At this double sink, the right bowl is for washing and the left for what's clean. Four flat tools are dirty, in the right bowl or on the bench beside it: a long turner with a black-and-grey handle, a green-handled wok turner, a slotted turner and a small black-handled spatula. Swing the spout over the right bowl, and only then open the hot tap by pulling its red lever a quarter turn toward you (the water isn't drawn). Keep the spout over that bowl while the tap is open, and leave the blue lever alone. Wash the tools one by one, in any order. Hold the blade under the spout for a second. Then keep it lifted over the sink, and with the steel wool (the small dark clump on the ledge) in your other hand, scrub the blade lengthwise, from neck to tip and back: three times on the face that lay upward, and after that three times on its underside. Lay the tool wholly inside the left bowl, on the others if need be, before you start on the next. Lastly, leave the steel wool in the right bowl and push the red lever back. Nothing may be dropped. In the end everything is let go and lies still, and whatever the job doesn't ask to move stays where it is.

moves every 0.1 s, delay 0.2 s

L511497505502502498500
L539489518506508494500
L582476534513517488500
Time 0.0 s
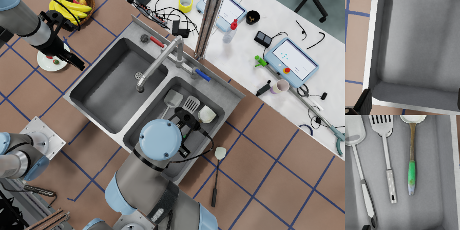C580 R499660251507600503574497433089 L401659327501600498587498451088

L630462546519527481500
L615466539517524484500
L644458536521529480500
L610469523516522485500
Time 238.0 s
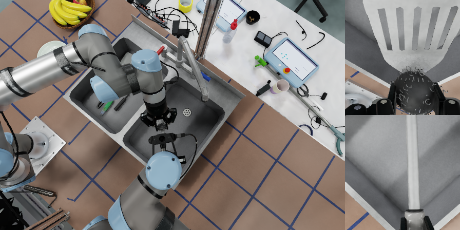C580 R493675231497600498599503516020 L487676264510586450599498515039

R499499500498502521490 L489482501502496484490
R499499500498502520490 L489483501502496484490
R499499499498502523490 L486483500503496482490
R498499499498502525490 L485483500503496481490
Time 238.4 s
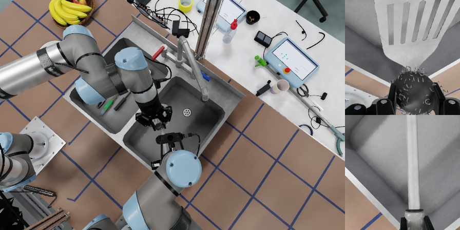C580 R493675231483598496597518514020 L485672264520585452597487518039

R498499500498502522490 L486485500503496483490
R498499500498502524490 L484486499504496481490
R498498500498502526490 L483487498504496480490
R499498500498502522490 L485490499504497483490
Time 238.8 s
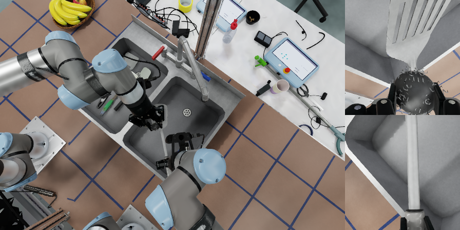C580 R492675231464593495592536512020 L482668264534582454594472521039

R498498500498502525490 L484490498504497481490
R498498500498503527490 L483491498504498479490
R498498500498503530490 L482493498505498477490
R498498500497503532490 L481494497506498475490
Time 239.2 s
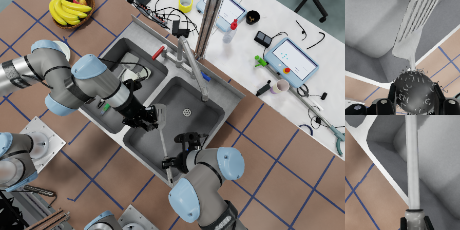C580 R492674231446584494584554510020 L478666263548577458588458522039

R498497500497503534490 L481496497507499474490
R498497500497503535490 L482498498507499473490
R498496500497504535490 L484500498507500473490
R498496500497504535490 L486502499507500473490
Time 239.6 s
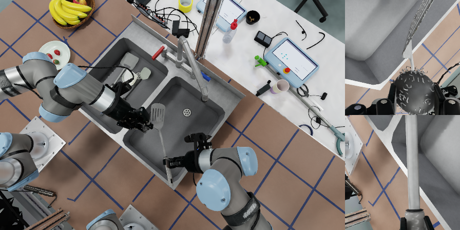C580 R491674231426567494567574507020 L474665263563568462577440521039

R498496500497504535490 L489503500507501473490
R498496500497504535490 L492504501507502473490
R498496501497503534490 L495505502507503474490
R499496501497503533490 L498507503507503475490
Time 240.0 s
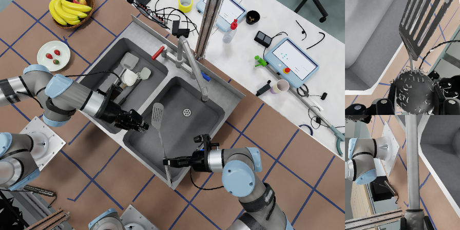C580 R490673230410543495543590504020 L471666263577554465562423517039

R499496501498503527490 L500506503506503480490
R500497501498503523490 L501505504505503482490
R500497500498502520490 L502505504504502485490
R500497500499502518490 L503504504504502487490
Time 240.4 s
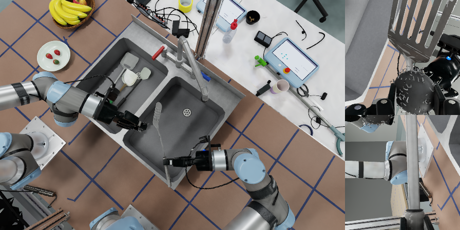C580 R490672231402518497518598501020 L471667263585539465545412512039

R500498500499502516490 L504504504503502488490
R500498500499501514490 L504503504503502490490
R500499500499501512490 L504503504502502491490
R500499500499501510490 L504502503502501493490
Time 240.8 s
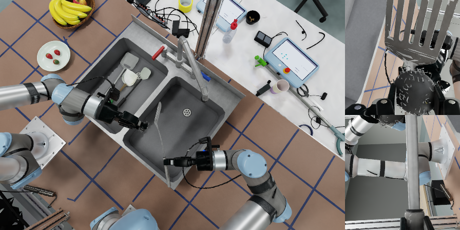C580 R490672231400501498501600500020 L472668264589529465534406508039

R500499500499501508490 L504501503502501494490
R500499501499501507490 L504500503502501494490
R500499500499501506490 L504500503501501495490
R500499500499501506490 L504500504501501495490
